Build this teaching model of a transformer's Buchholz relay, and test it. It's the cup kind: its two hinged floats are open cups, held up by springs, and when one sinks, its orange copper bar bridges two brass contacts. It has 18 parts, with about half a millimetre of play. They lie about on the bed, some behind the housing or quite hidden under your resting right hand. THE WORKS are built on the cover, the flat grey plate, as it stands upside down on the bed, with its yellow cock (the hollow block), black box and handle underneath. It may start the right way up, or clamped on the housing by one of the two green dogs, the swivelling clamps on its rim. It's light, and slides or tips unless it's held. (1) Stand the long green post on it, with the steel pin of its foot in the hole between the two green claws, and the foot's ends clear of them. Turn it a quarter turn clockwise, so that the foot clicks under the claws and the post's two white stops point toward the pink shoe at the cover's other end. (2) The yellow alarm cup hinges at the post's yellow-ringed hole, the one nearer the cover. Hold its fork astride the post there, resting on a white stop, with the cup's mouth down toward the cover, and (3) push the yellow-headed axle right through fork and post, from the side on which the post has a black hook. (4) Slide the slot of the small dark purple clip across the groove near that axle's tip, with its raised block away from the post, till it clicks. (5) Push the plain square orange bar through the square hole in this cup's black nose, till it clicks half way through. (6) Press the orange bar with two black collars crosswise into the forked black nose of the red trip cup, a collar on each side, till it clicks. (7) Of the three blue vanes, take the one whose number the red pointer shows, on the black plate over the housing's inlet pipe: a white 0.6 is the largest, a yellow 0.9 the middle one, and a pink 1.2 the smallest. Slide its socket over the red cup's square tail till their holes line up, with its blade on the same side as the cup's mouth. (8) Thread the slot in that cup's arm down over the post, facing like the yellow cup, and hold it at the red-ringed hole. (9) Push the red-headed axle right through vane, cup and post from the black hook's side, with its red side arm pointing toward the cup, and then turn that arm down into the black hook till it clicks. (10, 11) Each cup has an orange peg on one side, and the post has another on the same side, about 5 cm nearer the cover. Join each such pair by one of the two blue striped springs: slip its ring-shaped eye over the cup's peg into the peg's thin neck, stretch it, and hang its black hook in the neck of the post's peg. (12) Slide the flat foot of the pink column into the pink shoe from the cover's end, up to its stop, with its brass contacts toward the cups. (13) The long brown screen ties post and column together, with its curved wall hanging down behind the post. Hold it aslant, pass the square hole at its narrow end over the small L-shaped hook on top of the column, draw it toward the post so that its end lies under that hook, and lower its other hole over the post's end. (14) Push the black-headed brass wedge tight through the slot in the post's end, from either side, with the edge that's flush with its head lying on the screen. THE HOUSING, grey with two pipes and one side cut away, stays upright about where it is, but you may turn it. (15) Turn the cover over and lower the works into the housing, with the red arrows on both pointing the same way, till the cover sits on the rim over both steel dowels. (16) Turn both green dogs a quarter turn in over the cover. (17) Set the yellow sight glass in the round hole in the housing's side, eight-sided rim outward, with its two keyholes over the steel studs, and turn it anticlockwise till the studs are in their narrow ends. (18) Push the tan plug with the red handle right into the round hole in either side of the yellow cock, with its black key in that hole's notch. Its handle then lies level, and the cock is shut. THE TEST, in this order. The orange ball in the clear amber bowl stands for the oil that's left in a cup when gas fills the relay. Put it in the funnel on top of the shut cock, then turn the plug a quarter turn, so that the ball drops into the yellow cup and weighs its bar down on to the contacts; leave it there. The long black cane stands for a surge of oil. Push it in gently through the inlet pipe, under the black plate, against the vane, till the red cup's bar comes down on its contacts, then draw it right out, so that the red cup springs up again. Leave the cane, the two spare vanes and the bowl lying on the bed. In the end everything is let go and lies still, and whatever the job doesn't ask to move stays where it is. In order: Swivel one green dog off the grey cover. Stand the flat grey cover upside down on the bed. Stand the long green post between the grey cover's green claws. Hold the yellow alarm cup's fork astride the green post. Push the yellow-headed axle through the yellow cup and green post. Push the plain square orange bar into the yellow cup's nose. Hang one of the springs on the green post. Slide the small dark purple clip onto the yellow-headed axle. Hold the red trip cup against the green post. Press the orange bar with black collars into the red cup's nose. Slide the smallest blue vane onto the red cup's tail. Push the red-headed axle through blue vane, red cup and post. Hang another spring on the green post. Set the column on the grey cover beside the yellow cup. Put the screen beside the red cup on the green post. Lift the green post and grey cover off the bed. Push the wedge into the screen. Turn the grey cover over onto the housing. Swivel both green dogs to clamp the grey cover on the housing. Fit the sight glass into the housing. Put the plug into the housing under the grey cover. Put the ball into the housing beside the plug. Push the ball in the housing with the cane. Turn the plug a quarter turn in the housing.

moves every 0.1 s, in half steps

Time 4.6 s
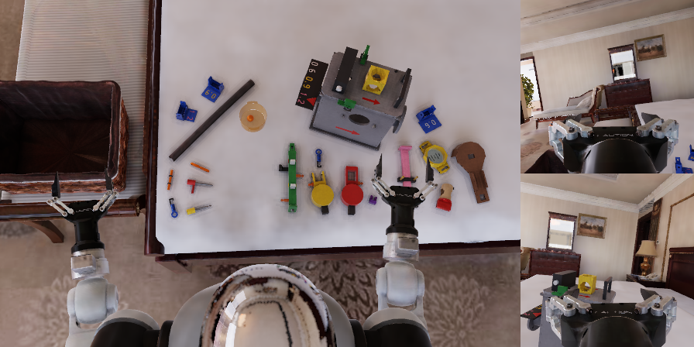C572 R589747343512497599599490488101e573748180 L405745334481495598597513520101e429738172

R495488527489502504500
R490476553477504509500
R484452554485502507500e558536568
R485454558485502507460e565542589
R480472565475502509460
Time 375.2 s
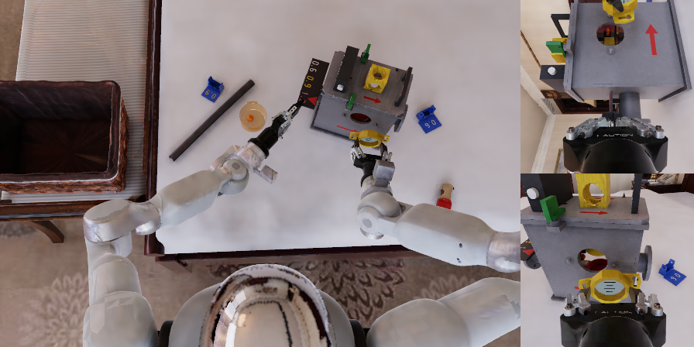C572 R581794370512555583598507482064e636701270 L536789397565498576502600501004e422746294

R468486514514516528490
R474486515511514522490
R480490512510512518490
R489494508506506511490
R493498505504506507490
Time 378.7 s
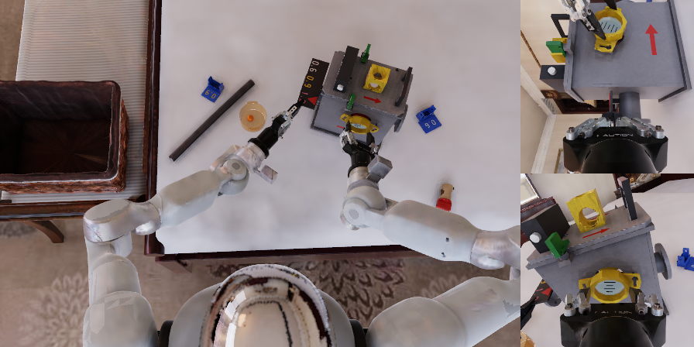C572 R574788378511547588588536470064e633711271 L536789397565498576502600501004e422746294

R503506505
R498504500
R496504499
R495504497
R497504496
R497504496
R495504497
R496504499
R498504498
R497504496
R495504497
R496504499
R498504498
R495506497
R493506497
R493508497496498499490
R493508497
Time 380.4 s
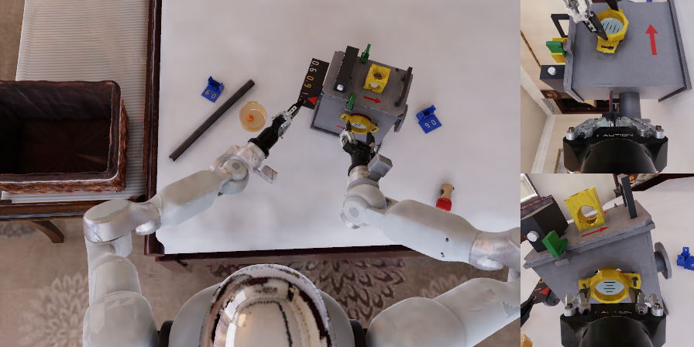C572 R574789379511548587589535470064e633712270 L536789397565498576502600501004e422746294

R496504499e499510494
R496502499e499512494
R496506499
R496504499
R496504499
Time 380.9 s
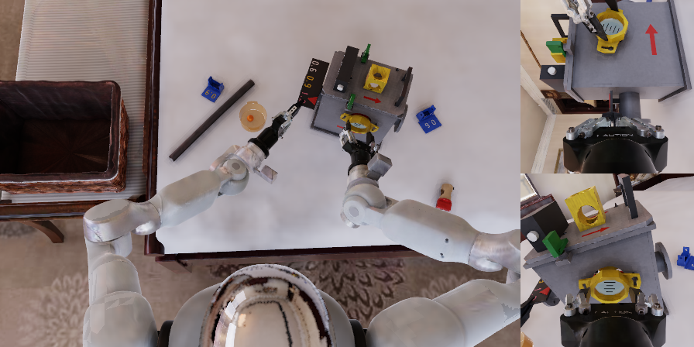C572 R574789379511548587589535469064e632713269 L536789397565498576502600501004e422746294

R495504497
R495504497
R496504499
R496504499
R496504499
R496504499
R496504499
R498502498
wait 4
R500498500500500502490
R501498504
R505498505
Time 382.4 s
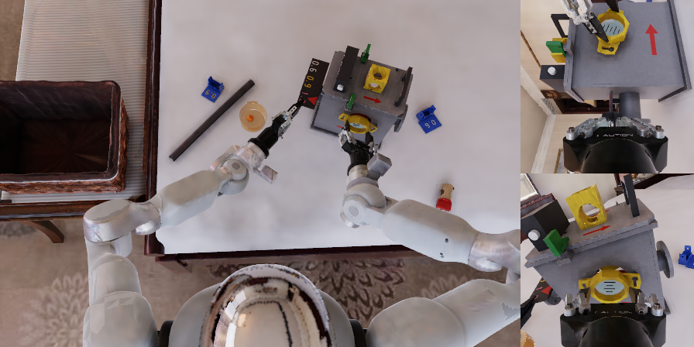C572 R573790379510548587588536470064e632713269 L536789397565498576502600501004e422746294

R507500507
R506500509e500510492
R506498511e500512490
R509498513
R509498513
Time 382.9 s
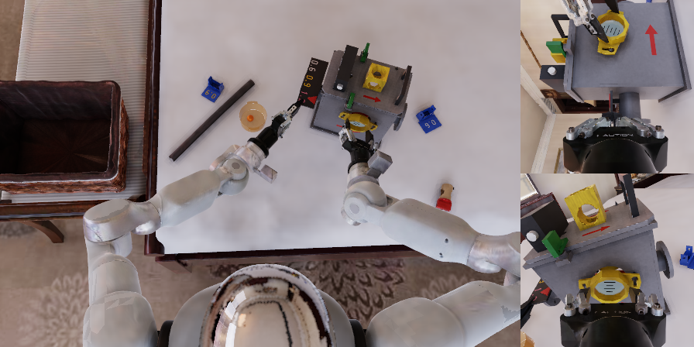C572 R573790380510549587588536470064e632715268 L536789397565498576502600501004e422745294

R511498512
R510498510 L504500497
R510498508 L504500497
R507498507 L504500497
R507500505 L504500497
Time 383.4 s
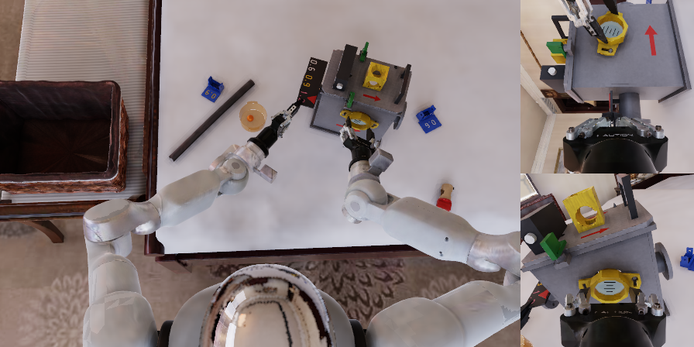C572 R574789382510548587588536470064e632715268 L536789397565498576502600501004e422745294

R504500501 L504500497
R504500501 L504500497
R504500501 L504500497
R504500501 L504500497
R504500501 L504500497
R504500501 L504500497
L504500497
L504500497
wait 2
R502500500
R502500498
R501500496500498500490
R501498494500496500490
R501498496
R501498496
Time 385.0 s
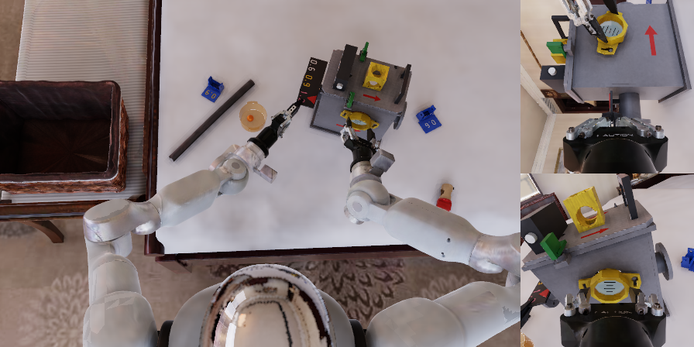C572 R574789381509548587589536471064e633714268 L536789397565498576502600501004e422746294

hold
hold
R500500498498500502490
hold
R500498502
hold
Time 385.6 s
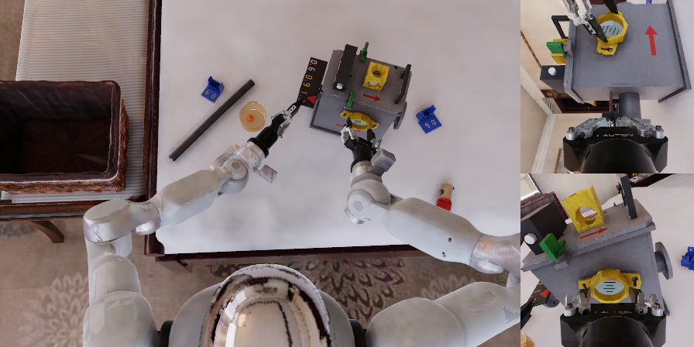C572 R574789381508549587589536471064e633714267 L536789397565498576502600501004e422746294

R501500504
R501500506
R503500505
R503498505
R503498505
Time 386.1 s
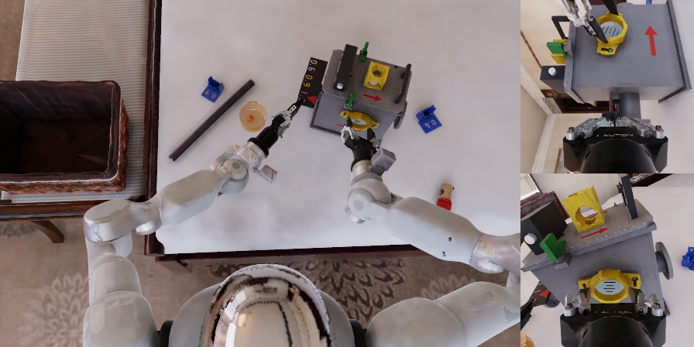C572 R574789382508549587589536471064e633714268 L536789397565498576502600501004e423746294

R503498505
R501498506
R501498504
R501498504
R501498504
R501498504
R501498504
R501498504
R501498504
R501498504
R501498504
R501498504
R501498504500498498490
R501498504
R500498502502498498490
hold
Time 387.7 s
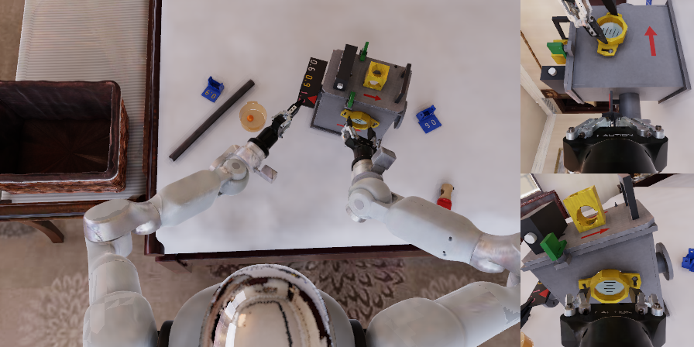C572 R575789382508549587589535472064e633713268 L536789397565498576502600501004e423746294

R500498502502498498490
hold
R500498502
R501500504
R501500504
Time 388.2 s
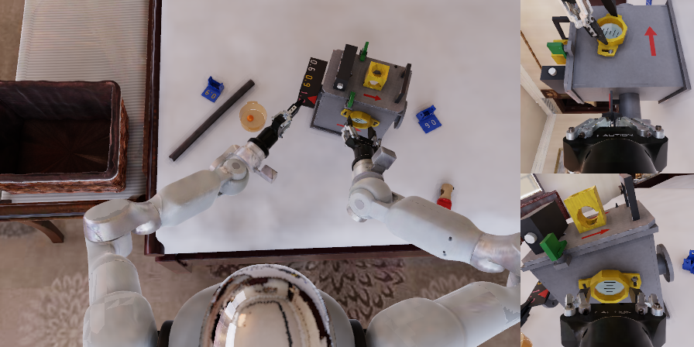C572 R575789382507549587590534473064e633713268 L536789397565498576502600501004e423746294

R501498504
hold
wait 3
R499498504
R499500506
R499500504497500495490
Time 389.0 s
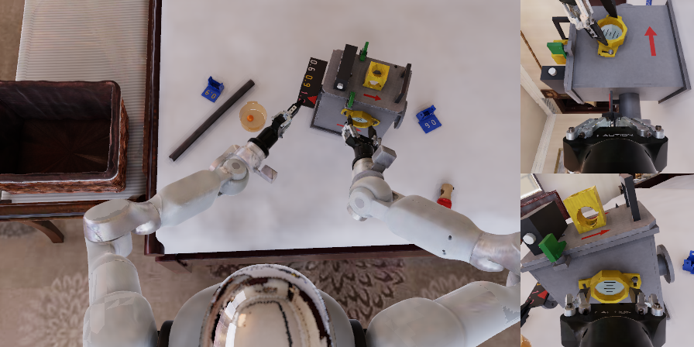C572 R575789383508549587590534473064e633713268 L536789397565498576502600501004e423746294

R499498504496500491490
R498498502495500487490
R498498502497500484490
R498498502497500482490
R498500502495500483490
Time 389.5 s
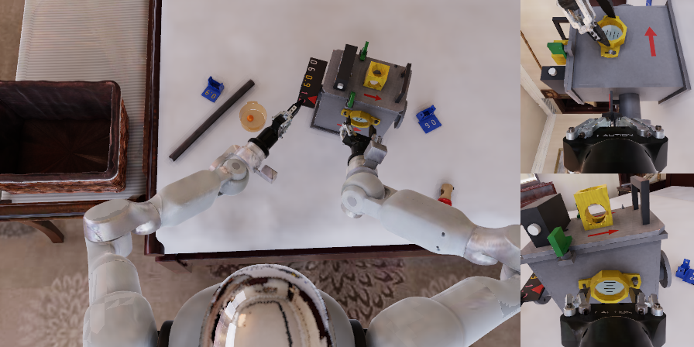C572 R575790383515552584594520471064e631714272 L536789397565498576502600501004e423746294

R498498502495500483490
R498498502495498483490
R498500502495498483490
R498500502496500480490
R498498502496500480490
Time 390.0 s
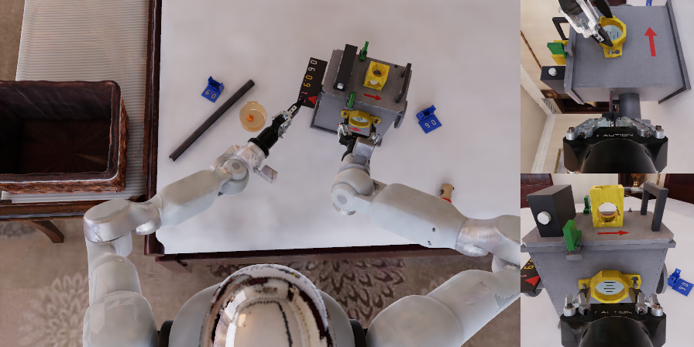C572 R575790383523553582595503470064e628715277 L536789397565498576502600501004e423746294

R498500500495500483490
R498500502496500491490
hold
hold
hold
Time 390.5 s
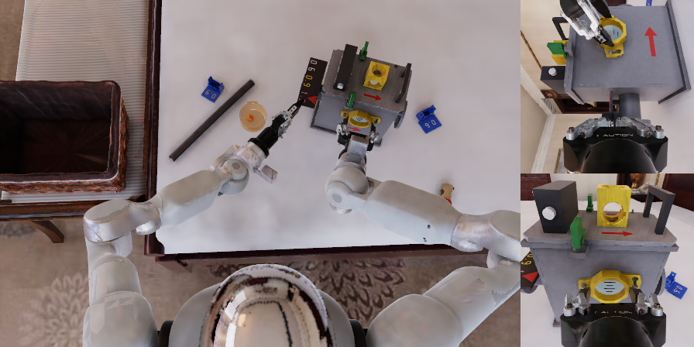C572 R575790383527553580595498470064e626716279 L536789397565498576502600501004e423746294

R498498500500498498514
R498498500500498498506
R498500500
R495504497
R495504497
R495504497
R495504497
R495504497
R495504497
R498504498
R491490475
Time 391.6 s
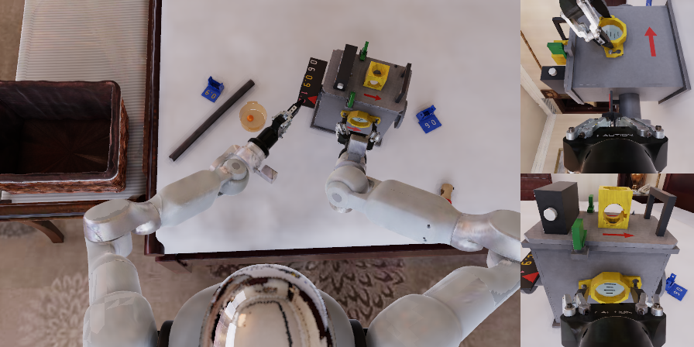C572 R575789383527553581595497470070e626716279 L536789397565498576502600501004e423746294

R485474454
R498482439501510496500
R516496438500520492500
R524516436498524492500
R531518441501526494500
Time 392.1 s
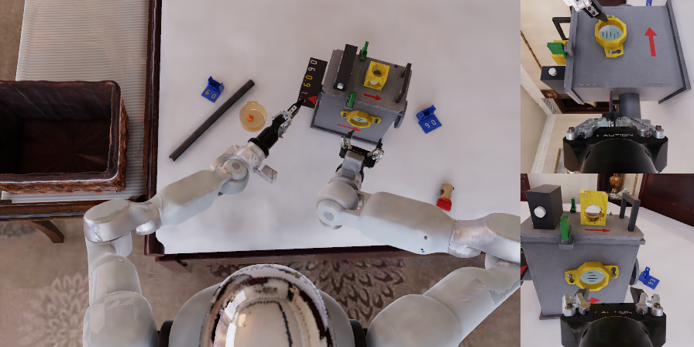C572 R580786370542549577590491457070e625721276 L536789397565498576502600501004e423746294

R524518457501520496500
R533528451502524500500e437688327
R557538436503534504500e421666326
R564544430501532506500e434610362
R561546435502524512485
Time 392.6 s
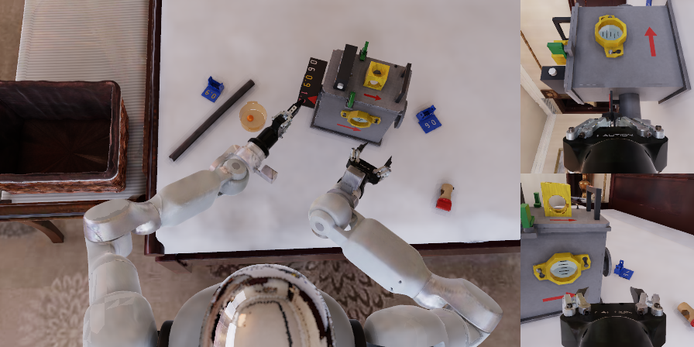C572 R588790360556546569580494440068e614750247 L536789397565498576502600501004e423746294

R556526454511516514485
R553516461513514514489
R554518463511506512500e519484423
R556520462511498514500e530468413
R568528450509498515500
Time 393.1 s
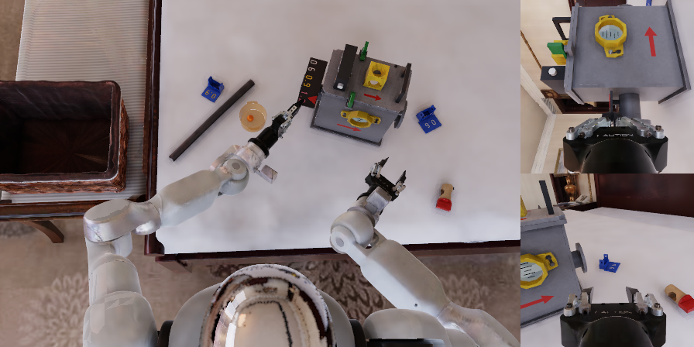C572 R601796351553546571576511436055e619745231 L536789397565498576502600501004e423746294

R544516467505500507500
R540514468500494502500
R544518465501488504500
R560524453500488502500e551414459
R539516468500492500500e529446474
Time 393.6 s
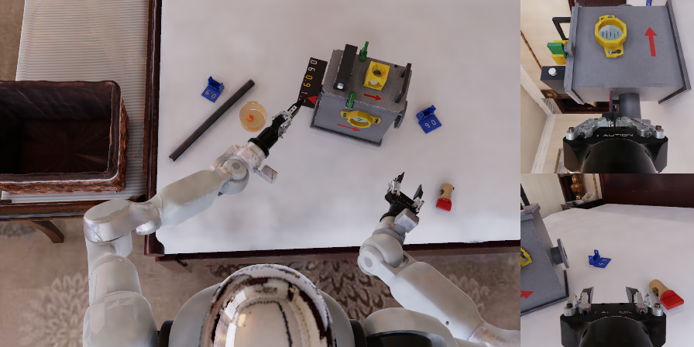C572 R612801342546546576580515442055e630729222 L536789397565498576502600501004e423746294

R540520466495490497500
R544524463496486499500
R558528452495484495500
R538520466497490495500
R538520464495490495500
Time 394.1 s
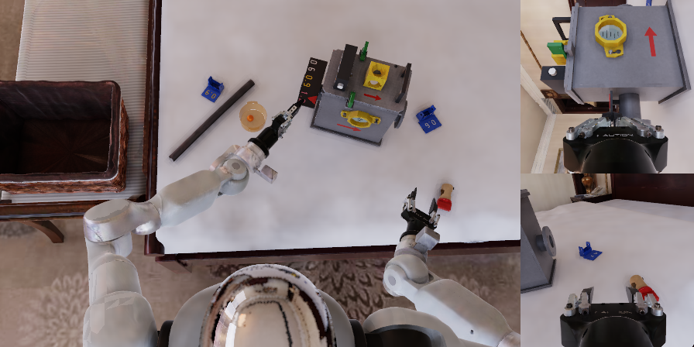C572 R621806334539548579586513450055e636715220 L536789397565498576502600501004e423746294

R541522461495484495500
R554528453492484491500
R538522464493488493500e509464492
R529516472495490495500e504476489
R528514474495492495500
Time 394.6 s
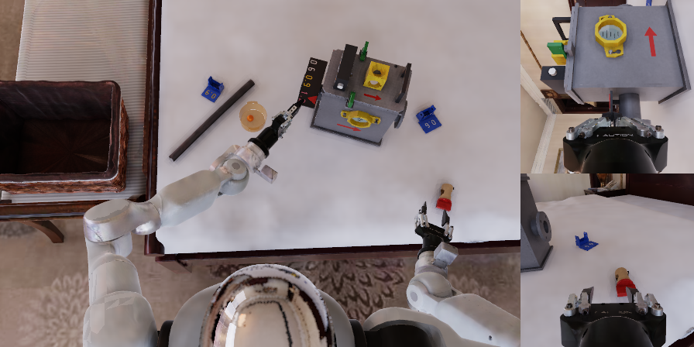C572 R629811326532549581591507460055e639705219 L536789397565498576502600501004e423746294

R528514474495492495500
R521508482497492496500
R517508484497494496500e499494486
R514506489e496500478
R512506489500498498500
